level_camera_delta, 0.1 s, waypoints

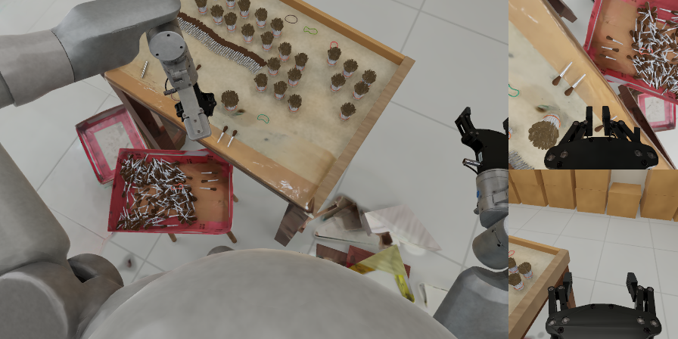R 438 593 297, 26 27 93, 96 -1 -27, 69. L -121 728 366, 12 98 -16, -95 7 -31, 12. Camera 791, 0 95 32, 100 0 0

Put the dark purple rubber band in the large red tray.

L489501509500489500500
